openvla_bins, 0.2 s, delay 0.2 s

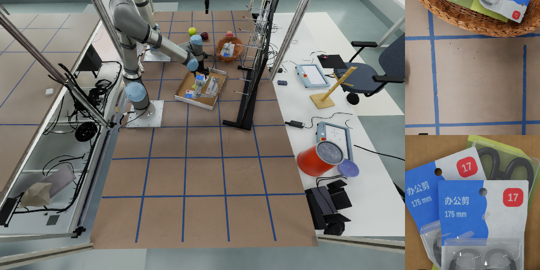R -15 -471 1326, 10 50 86, 93 26 -26, 88. L 34 -987 1281, 1 49 87, 1 87 -49, 87. Camera 997, -1 -48 -87

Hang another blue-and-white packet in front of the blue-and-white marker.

128 129 129 128 128 128 254 128 128 128 128 128 128 254
